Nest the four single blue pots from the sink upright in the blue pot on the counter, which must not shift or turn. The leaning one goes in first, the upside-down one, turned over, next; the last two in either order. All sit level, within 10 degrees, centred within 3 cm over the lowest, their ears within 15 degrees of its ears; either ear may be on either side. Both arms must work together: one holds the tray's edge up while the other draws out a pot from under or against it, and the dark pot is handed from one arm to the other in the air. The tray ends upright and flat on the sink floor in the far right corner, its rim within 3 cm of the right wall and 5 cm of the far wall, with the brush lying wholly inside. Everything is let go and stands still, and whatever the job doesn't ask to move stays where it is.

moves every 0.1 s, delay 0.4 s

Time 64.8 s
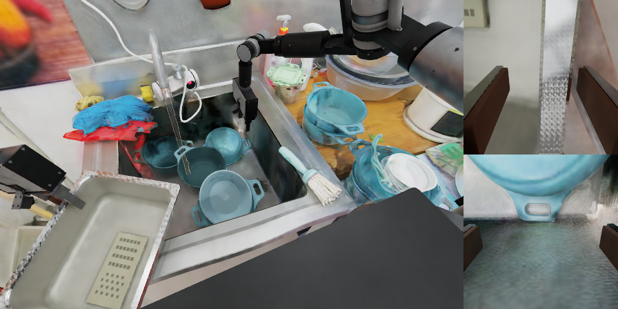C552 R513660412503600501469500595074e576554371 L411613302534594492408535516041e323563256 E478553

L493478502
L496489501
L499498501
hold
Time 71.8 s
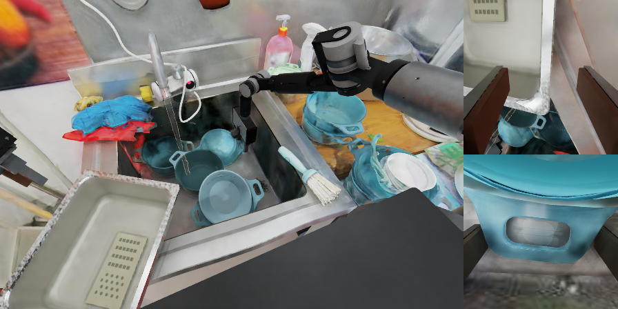C552 R513693410500600500461500592067e573576368 L404595303534594492408535516041e322554255 E478553

hold
hold
R503499498500503500490
R507498497500505499490
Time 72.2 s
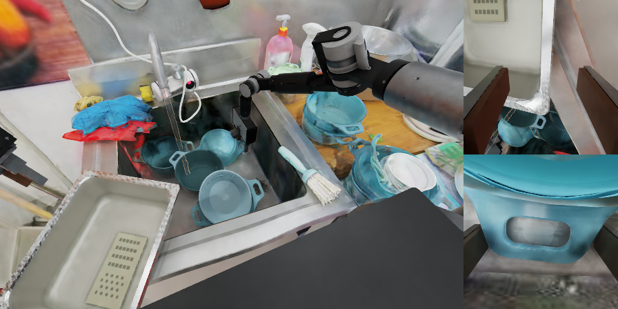C552 R513693410500600500461500592067e573576369 L404595303534594492408535516041e322554255 E478553

R506498495500507499490
R504499493501509500490
R503500493501509500490
R502500492500509500490
R500500492500509500490
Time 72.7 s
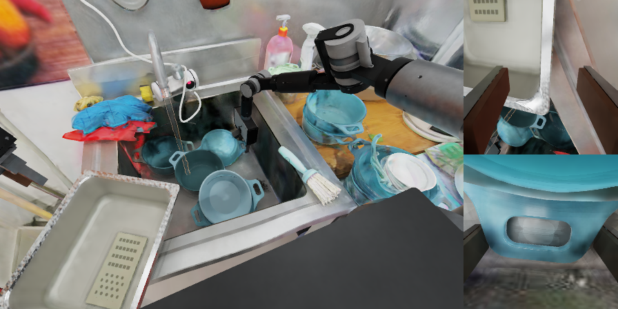C552 R515693409500600499465501594066e574575369 L404595303534594492408535516041e322554255 E478553

R500500492500510500490
R500500492500509500490
R500500492500508500490
R500500492500509500490
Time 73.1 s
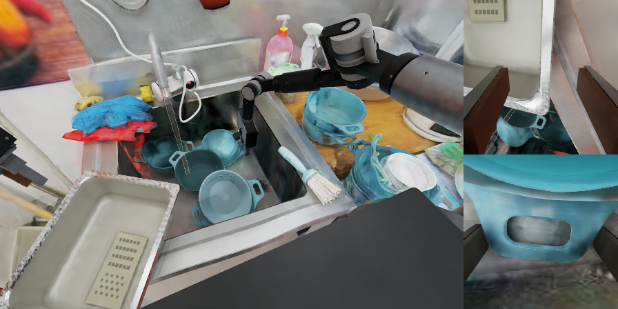C552 R516692405501600500478500598066e577572370 L404595303534594492408535516041e322554255 E478553

R500500492500508500490
R499500491500509500490
R499500491500508500490
R499500491500507500490
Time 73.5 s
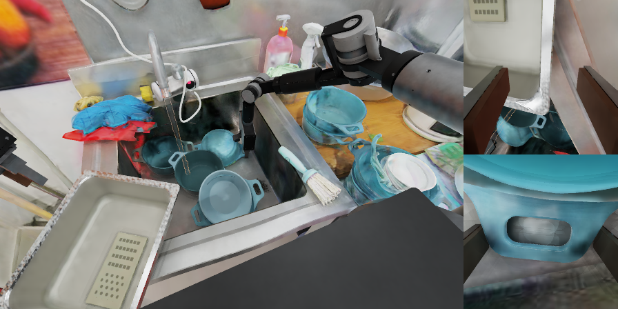C552 R516693402501600500490500600066e578571371 L404595303534594492408535516041e322554255 E478553

R499500491500507500490
R498500491500507500490
R498500491500507500490
R499500495499504500514
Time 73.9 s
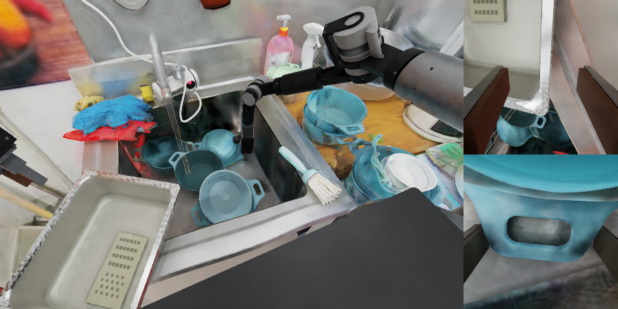C552 R516692398501600500503500600066e578569371 L404595303534594492408535516041e322554255 E478553

R500500500500500500509
R500500500500500500505
R499500497499503500500
hold
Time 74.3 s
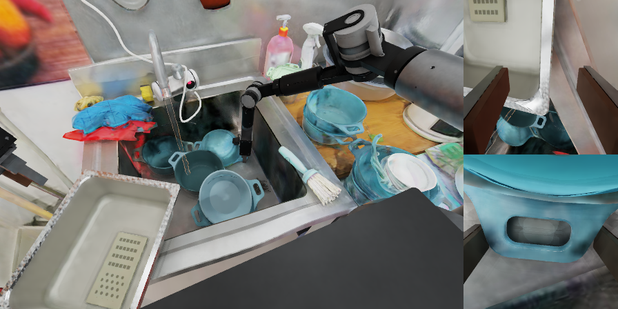C552 R515693395501600500512500599069e578568371 L404595303534594492408535516041e322554255 E478553

hold
hold
R503500496500498499500
R506501491500494499500
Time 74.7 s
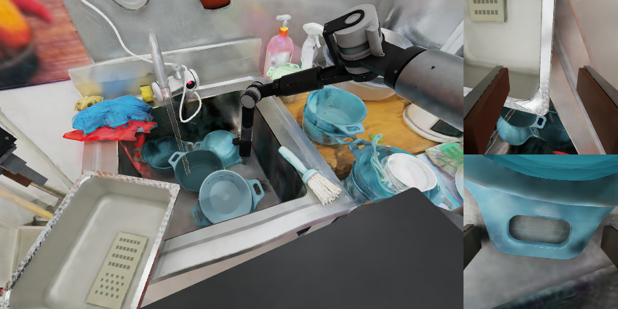C552 R515692395501600499511501599076e578568371 L404595303534594492408535516041e322554255 E478553

R507501490501493499500
R507501490501493499500
R507501490500493499500
R507501490500493498500
R503501495500496499500
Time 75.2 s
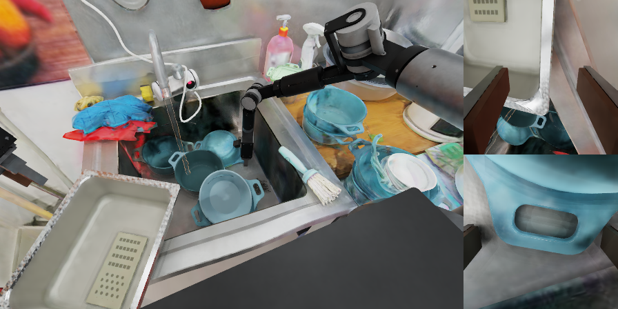C552 R517693392502600500505500600075e579567371 L404595303534594492408535516041e322554255 E478553

R503501495500497499500
R505501492500496499500
R503500494500496499500
R503500494500497499481
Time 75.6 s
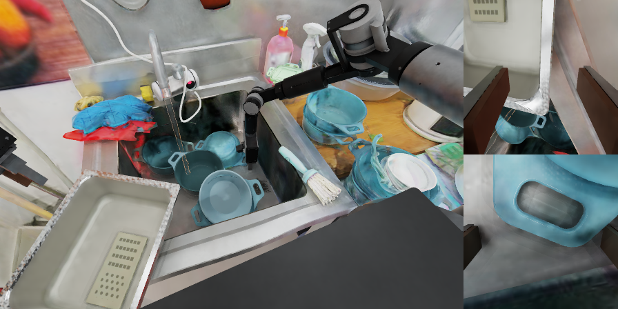C552 R520693388504600501495500600075e580565372 L404595303534594492408535516041e322554255 E478553

R503501493500498499481
R503500494500498499493
R503500495
R502500496
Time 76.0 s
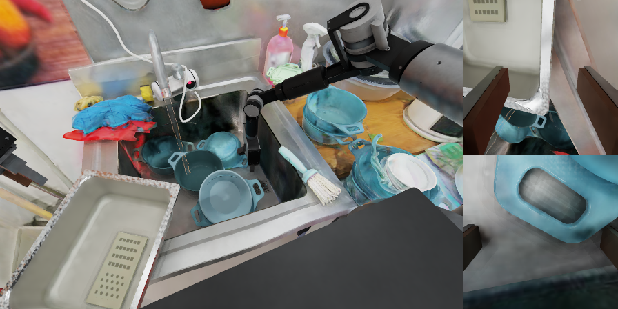C552 R521693385506600501490500599069e580564372 L404595303534594492408535516041e322554255 E478553

R502500495
R502501495501501499500
R501500496
R501500496
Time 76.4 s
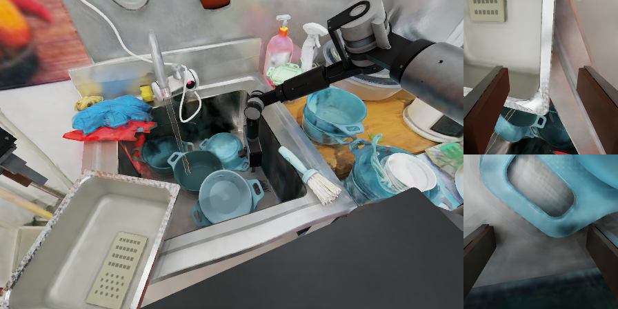C552 R522693383507600501487500599057e580563372 L404595303534594492408535516041e322554255 E478553

R502500496500500499500
R501499497
R501501497
R501502498
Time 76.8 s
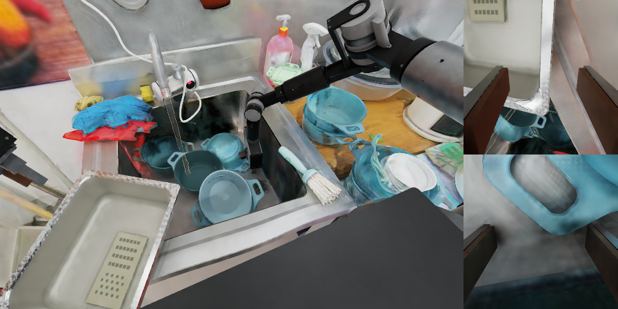C552 R523693381507600502488499599056e579562372 L404595303534594492408535516041e322554255 E478553

R501501498500501499500
R501500497
R501500497
R501500497
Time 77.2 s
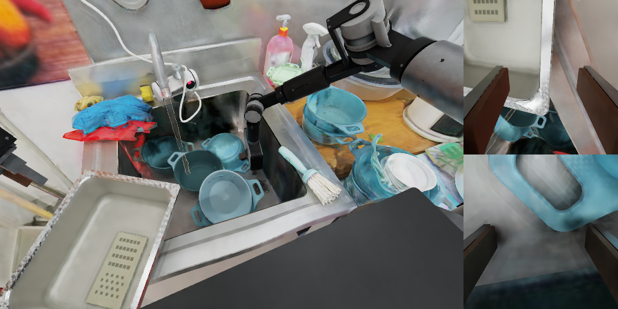C552 R524693380508600502487499599055e579562372 L404595303534594492408535516041e322554255 E478553

R501500497
R501500498500501499500
R501500498
R500500498
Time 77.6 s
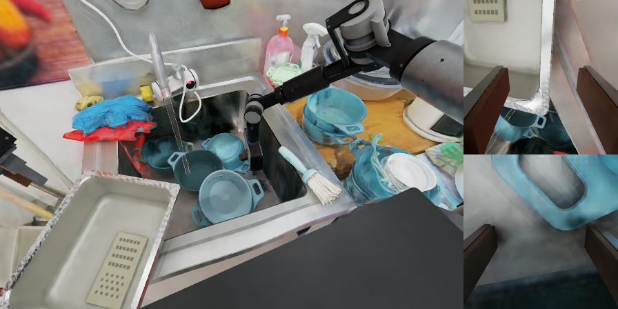C552 R524693379509600502488499599055e579562372 L404595303534594492408535516041e322554255 E478553

R501500498
R501500498
hold
R500501500
